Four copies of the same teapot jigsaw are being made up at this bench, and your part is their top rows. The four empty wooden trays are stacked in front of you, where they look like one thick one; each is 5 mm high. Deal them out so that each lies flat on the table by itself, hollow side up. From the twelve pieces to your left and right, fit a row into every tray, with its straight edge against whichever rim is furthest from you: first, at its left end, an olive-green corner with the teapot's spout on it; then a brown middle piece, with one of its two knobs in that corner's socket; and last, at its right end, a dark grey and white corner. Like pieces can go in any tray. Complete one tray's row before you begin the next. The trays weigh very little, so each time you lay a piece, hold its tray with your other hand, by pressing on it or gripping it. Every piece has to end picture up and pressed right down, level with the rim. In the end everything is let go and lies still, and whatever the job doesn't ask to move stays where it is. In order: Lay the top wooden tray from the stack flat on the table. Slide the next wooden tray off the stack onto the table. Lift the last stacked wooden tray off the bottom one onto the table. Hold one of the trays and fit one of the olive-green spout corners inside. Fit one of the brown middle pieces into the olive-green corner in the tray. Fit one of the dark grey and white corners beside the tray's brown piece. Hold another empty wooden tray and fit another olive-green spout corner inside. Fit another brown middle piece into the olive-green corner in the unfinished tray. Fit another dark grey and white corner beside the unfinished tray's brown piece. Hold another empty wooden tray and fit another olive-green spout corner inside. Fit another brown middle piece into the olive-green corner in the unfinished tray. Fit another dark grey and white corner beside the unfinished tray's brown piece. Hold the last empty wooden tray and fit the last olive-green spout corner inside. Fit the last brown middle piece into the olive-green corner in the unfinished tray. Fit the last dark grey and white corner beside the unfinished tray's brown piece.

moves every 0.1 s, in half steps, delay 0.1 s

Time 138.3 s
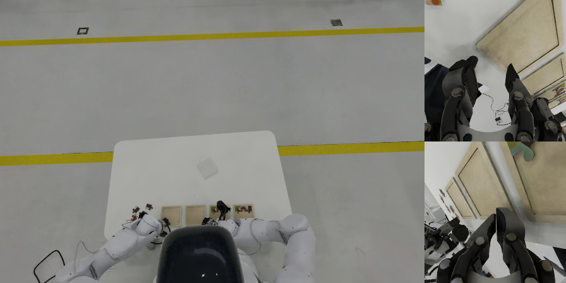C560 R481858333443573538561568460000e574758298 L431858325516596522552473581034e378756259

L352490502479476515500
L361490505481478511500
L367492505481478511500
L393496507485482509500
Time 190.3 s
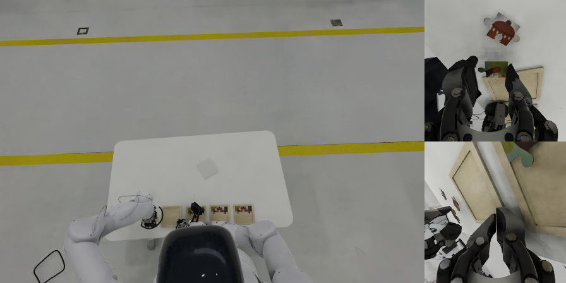C560 R448861332443573538561569461000e546767295 L419857336500600498517502598034e388736291

L578522565502464500500
L548520537500480500500
L521514513500494500500
L502506502
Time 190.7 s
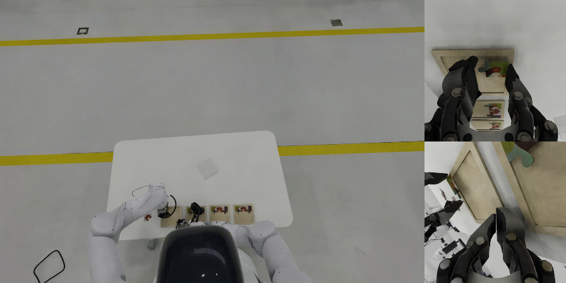C560 R448861332443573538561569461000e546767295 L432860346500600499497501600034e401742296

hold
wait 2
R502502500 L500504498
R502504498 L500508496
R502504498 L500506496
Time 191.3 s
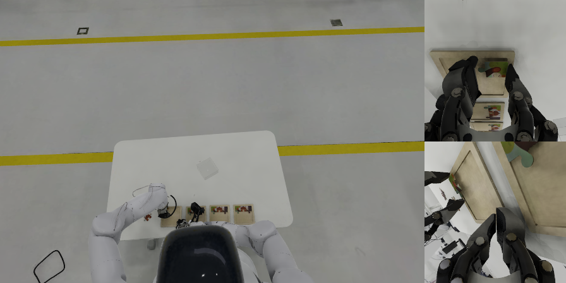C560 R448861332443573538561569461000e546767295 L432861346500600499496501600034e402743296

R502502498
R502502498 L500498500500498500514
R502504498 L500496500
R502504498 L502496502
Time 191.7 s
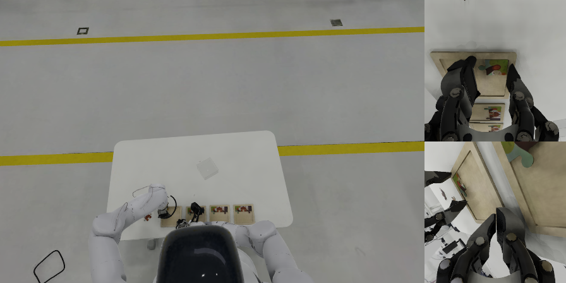C560 R448861332443573538561569461000e546767295 L432861346500600498496502600041e402743296

R502502498 L504494504500500498493
R502502498 L506498506500500500464
R502502498 L508500507500500500467
R502502498 L506506502500500500481
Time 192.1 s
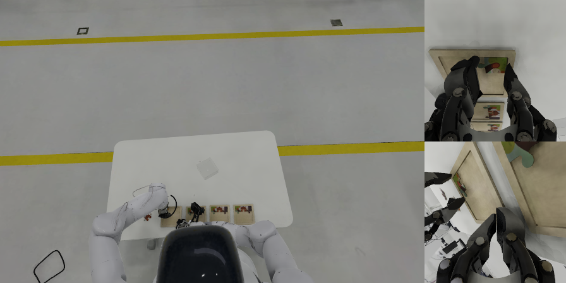C560 R448861332443572538561569461000e546767294 L432860346500600498496502600022e402743296

R502504498 L502514498
R504504498 L494510498
R504502498 L488504497
R502502498 L488502503
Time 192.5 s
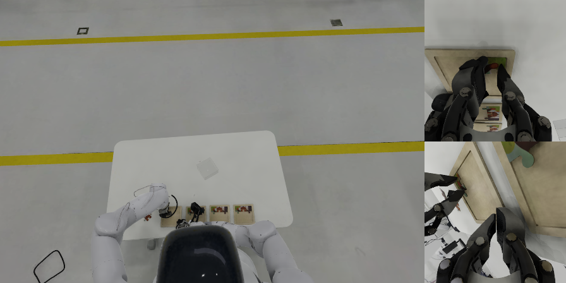C560 R448861332443572538561569461000e546767294 L433862347501600498495502600011e403744297

R502504498 L489502509
R502502498 L491488507502502502521
R502500500 L494472502502502502521
L496476500500500500513
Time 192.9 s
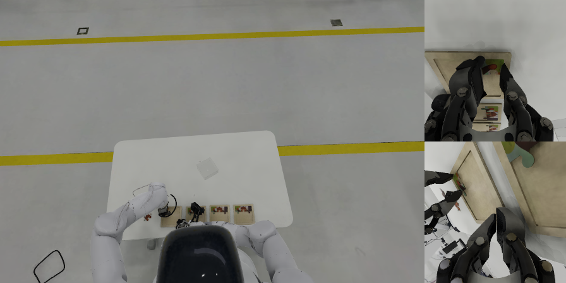C560 R448861332443572538561569461000e546767294 L432860347500600498496502600023e403744297

L498490504
hold
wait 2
R500502500 L473498488500488500500
L447496476500476500500
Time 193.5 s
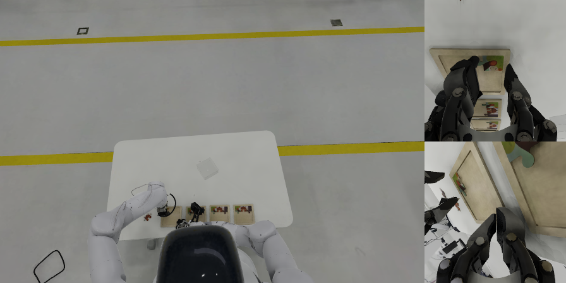C560 R448861332443572538561569461000e546767295 L431858347501600499494501600031e399742296

L410496460500460500500
L391498449500450500500
L399502451498458500500
L424502461498468500500
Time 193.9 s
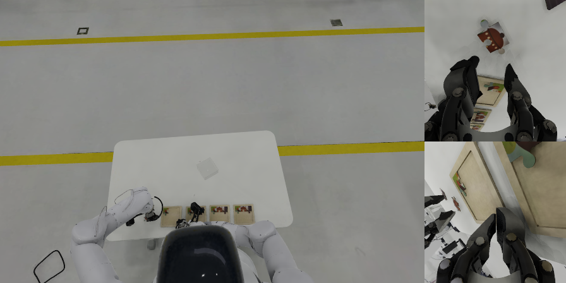C560 R448861332443573538561569461000e545767294 L413858340501600499466501594031e388740289

L465500480500484500500e476506472
L489502491e491508485
L504502496
hold
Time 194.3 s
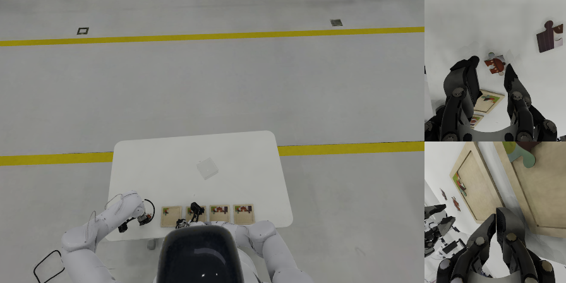C560 R448861332443573538561569461000e545767294 L406858337501600499456501590031e382739284

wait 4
L502500502500488500500
L502500506500476500500
L503500510500464500500
L505500514500454500500
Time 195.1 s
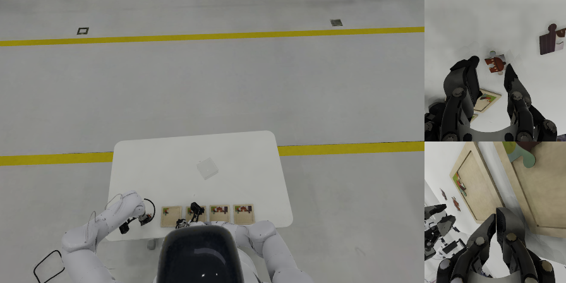C560 R448861332443572538561569461000e545767294 L407858337502600499446501584031e383740284

L505502512500460500500
L503502508498472500500
L502502504498486500500
Le501512492
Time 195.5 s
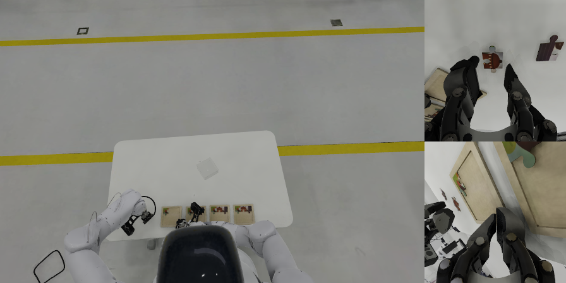C560 R448861332443572538561569461000e545767294 L407858339502600499427502568031e384742284

Le499512490
hold
L496500498
L496500500
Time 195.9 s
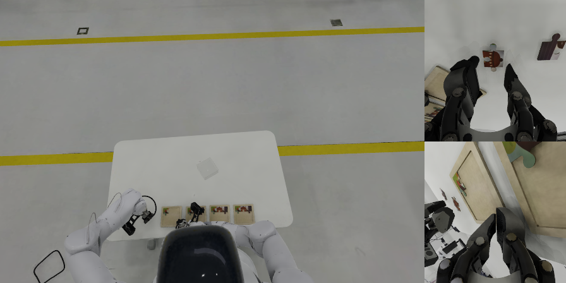C560 R448861332443572538561569461000e545767294 L408858340502600499426502567031e384744283

hold
hold
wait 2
L500510500
L502520498
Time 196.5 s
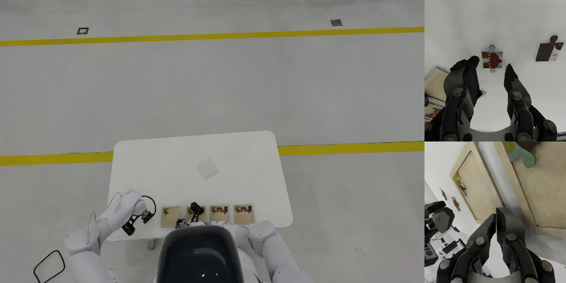C560 R448861332443573538561569461000e545767294 L407858340502600499426502567031e384744283

L502526496
L502526496
L500518496
L500510496e503516490
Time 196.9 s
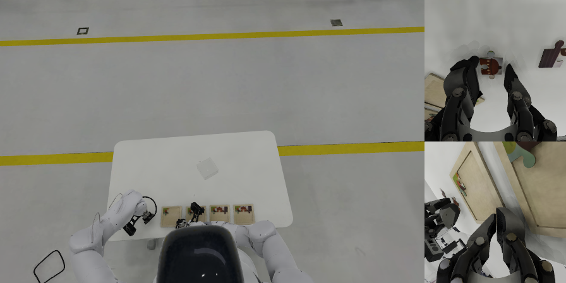C560 R448861332443573538561569461000e545767294 L408862340502600499426502567031e386746283

L500504498e499514490
L502504496
L500502496
L500502496
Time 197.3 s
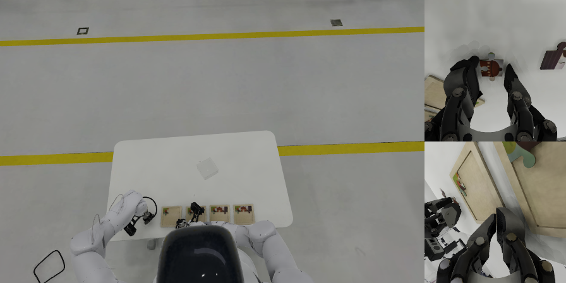C560 R448861332443572538561569461000e545767294 L408863340502600499426502567031e387748282

L500502496500500500490
L500500498500500500490
L498500498500498500493
hold
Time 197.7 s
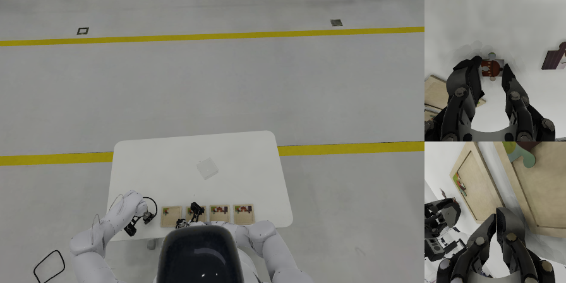C560 R448861332443572538561569461000e545767294 L408863340502600499426502567024e387748282

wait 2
L500500500500500500507
L500492500
L502484500500502500500
L539470513500528500500
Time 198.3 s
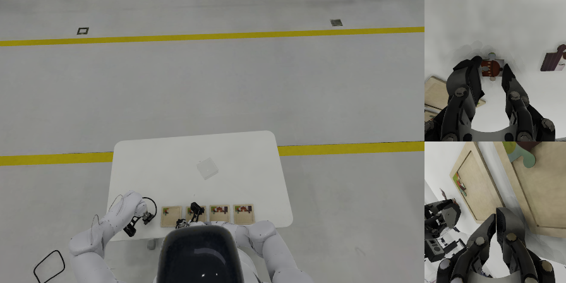C560 R448861332443572538561569461000e545767294 L407862339502600499426502567024e387748282

L576460527502552500500
L612472537502570498500
L622490538502580498500
L618506538502576498500e579520543
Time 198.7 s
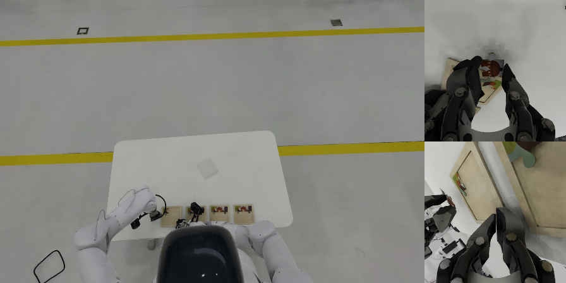C560 R448861332443572538561569461000e545767294 L423858342501600498458502591024e391746287

L606516533502568500500e588522538
L567516518500536498500
L528510508500512500500
L499502508
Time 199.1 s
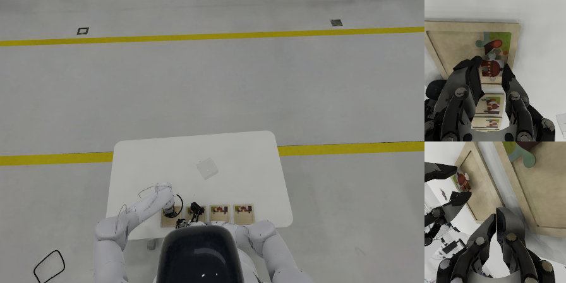C560 R448861332443572538561569461000e545767294 L440860347501600498495502600024e404749294

L504498502
L504498502
L502498502
L502498502
L502498502
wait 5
L502502500
R502504498 L502504500
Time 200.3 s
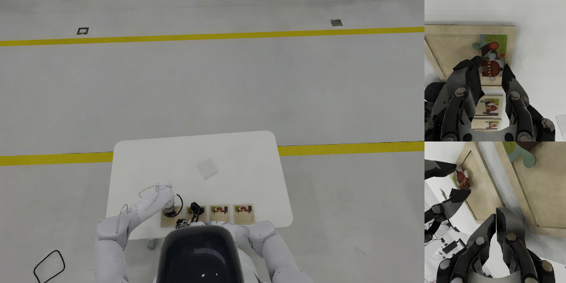C560 R448861332443572538561569461000e545767294 L440861347501600499495501600024e405749294

R502504498
R502504498
R502504498 L498500498500500500514
R502504498 L498498498500500500505
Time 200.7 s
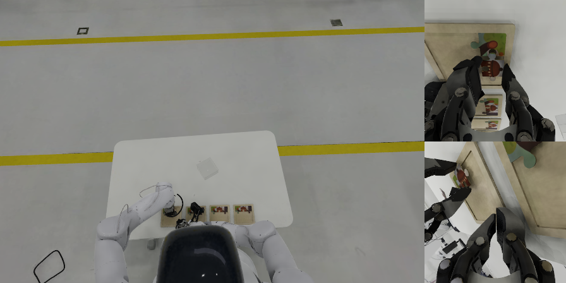C560 R447861332443572538561569461000e545767294 L440861348501600499496501600026e405749294

R504504498 L498498496
R504504498 L496496496
R504504498 L496498496500500500481
R504504498 L496500498500500500481e500490506
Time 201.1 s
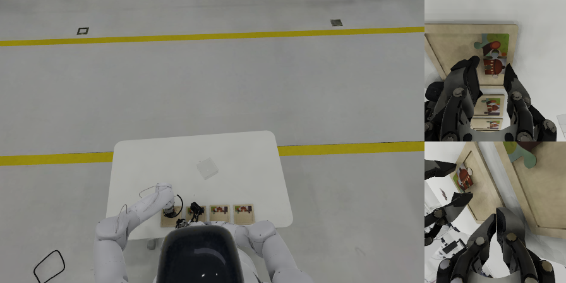C560 R447861332443572538561569461000e545767294 L440861347501600499496501600026e405749294

R504504498 L498506498500500500488e506494506
R504504498 L498510500
R504504498 L500508506
R504504498 L497506510
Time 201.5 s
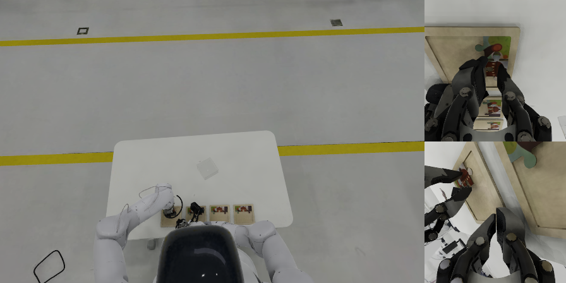C560 R447861332443572538561569461000e545767294 L439861347501600499496501600011e405748295

R504504498 L489504507
R504504498 L484502507
R502502498 L484486505502498500523
L486470505502498502523
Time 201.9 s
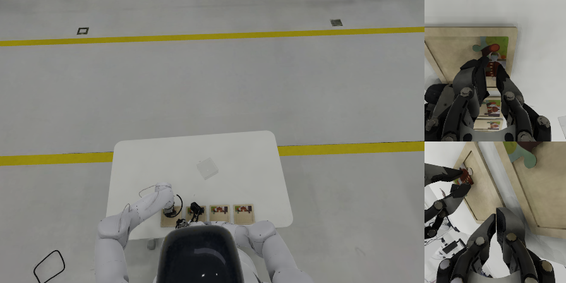C560 R447861332443572538561569461000e545767294 L439861347501600498497502600013e406748295

L492474505500498500514
L504488506
hold
hold
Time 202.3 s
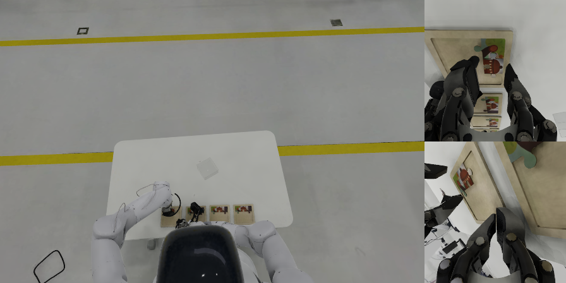C560 R447861332443572538561569461000e545767294 L437858348501600498496502600030e402746295

hold
R502502500 L484496501500508500500
L466494502500516500500
L418490503502532502513
L384488502502546502513
L360494503500550502508
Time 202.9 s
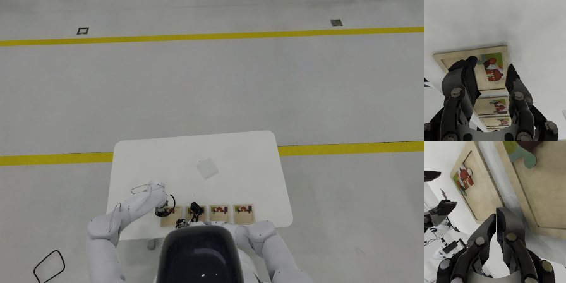C560 R447861332443572538561569461000e545767294 L428857348502600499515501599038e398743294

L358498503500550502500
L358502503500550504500
L360504503502550504500
L398504501502534504500
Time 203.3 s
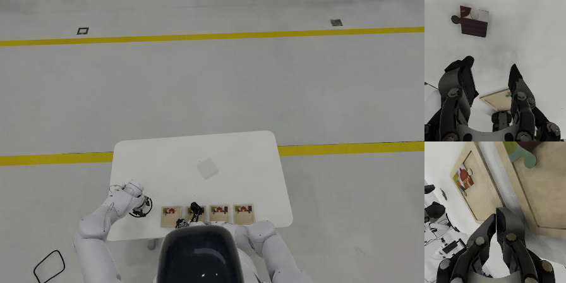C560 R447861332443572538561569461000e545767294 L401857348502600499552500586043e392738293

L432502497500518506500
L474500500500510502500
L492500501
hold
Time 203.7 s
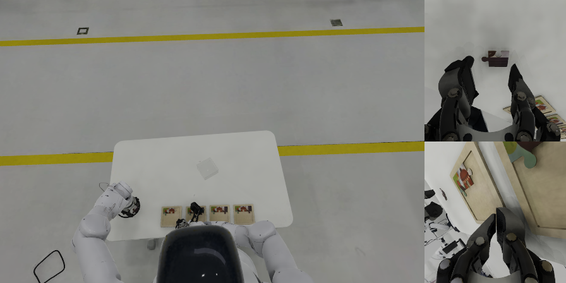C560 R447861332443572538561569461000e545767294 L389858348500600499562501578043e392737294

hold
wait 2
L500512502
L500522504
L500526500
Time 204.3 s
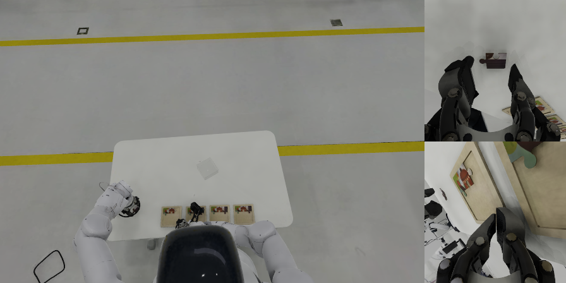C560 R447861333443572538561569461000e545767294 L389859349500600499562500578043e393738294

L500526498
L500518496
L500512496
L500504498
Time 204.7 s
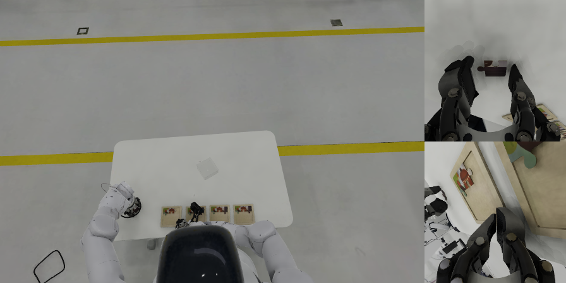C560 R447861333443572538561569461000e545767294 L390862349500600499562501578043e397743294

hold
L500500498498502500494
L498500500500502500494
L500500500500500500489
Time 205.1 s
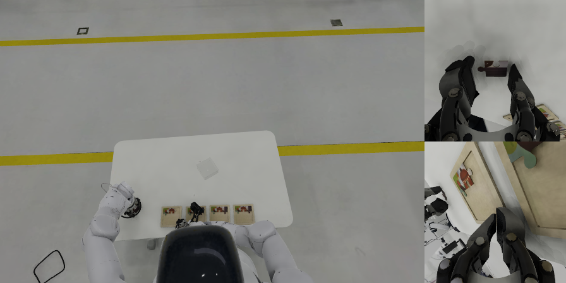C560 R447861333443572538561569461000e545767294 L389863349500600499563501578040e398743294

L500500498500500500491
L502500500500500500495
hold
hold
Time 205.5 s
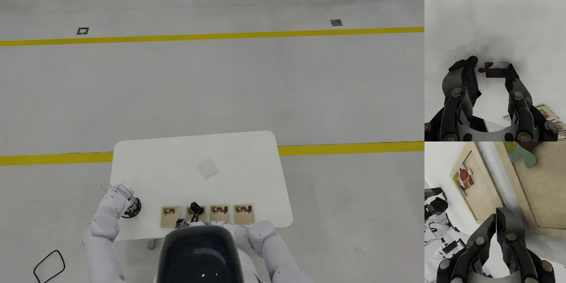C560 R447861333443572538561569461000e545767294 L389863349499600499563501578034e397742294

hold
L502492500500500500506
L502484500
L526470502500490500500
L550460501500480500500
L600470501502468498500
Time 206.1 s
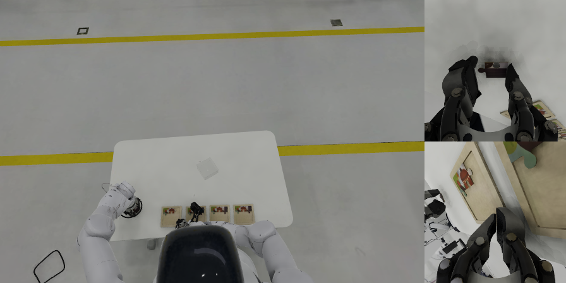C560 R447861333443572538561569461000e545767294 L393859348499600498558503581034e395740294

L626484498502458498500
L649494492500456494500
L647500492500454496500
L647506490498456496500
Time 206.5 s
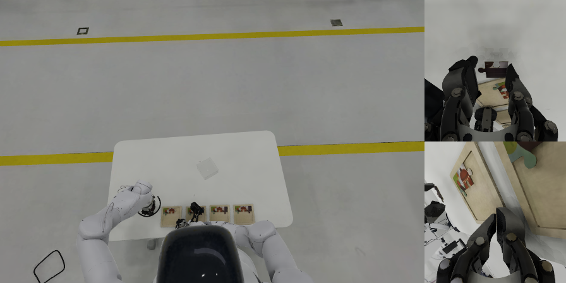C560 R447861333443572538561569461000e545767294 L417856348499600499529501596034e394740293

L647512490498456496500
L619518490500464498500
L591524490500474498500
L542520495498486500500
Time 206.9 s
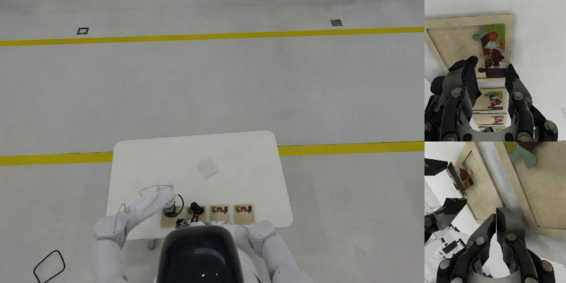C560 R447861333443572538561569461000e545767294 L443858347501600499500501600034e404748295

L516512497
L500504502
hold
hold
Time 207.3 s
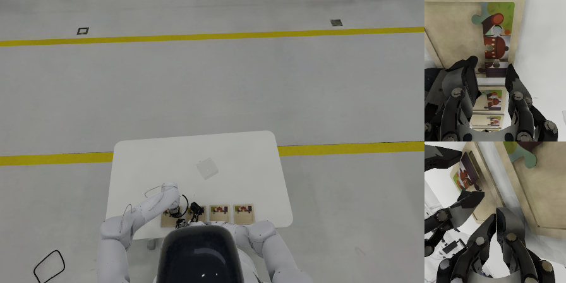C560 R447861333443572538561569461000e545767294 L447860347501600498496502600034e408751295

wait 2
L498504498
R502504498 L498506498500504500500
R502504498 L500504498
R502504498
R502504498 L500500500500500502514
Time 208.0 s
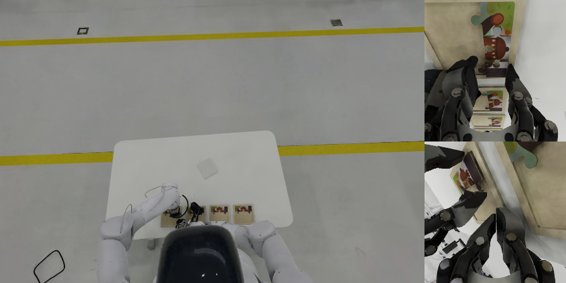C560 R447861333443572538561569461000e545767294 L447861346501600498498502600034e408751295

R502504498 L500498500
R504502498 L498496502
R504502498 L494494504502500500493
R504504498 L492498503502500500464
